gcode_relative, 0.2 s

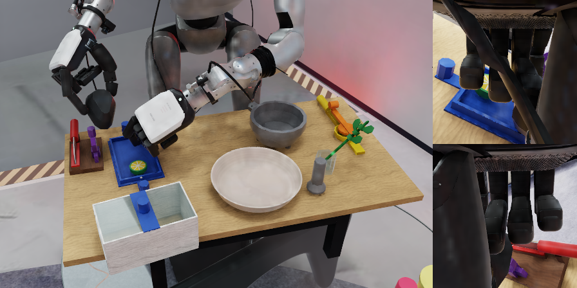R 36 -285 308, 49 42 -77, 57 -81 -8, 64, tips 7 70 201, -10 190 197, -14 78 131, -32 79 122, -51 87 115. L 90 -187 220, -72 -10 -69, -14 99 0, 45, tips -53 -81 192, -71 -179 185, -50 -79 119, -66 -78 108, -83 -83 96. Camera 949 -281 874, -76 22 -62, 28 96 0

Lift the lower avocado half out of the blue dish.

T1 G91 G1 X2.6 Y7.8 Z-1.0 A0.0 B0.0 C0.0 S45.5
T2 G91 G1 X0.3 Y15.6 Z5.0 A-2.3 B0.6 C4.0 S25.0
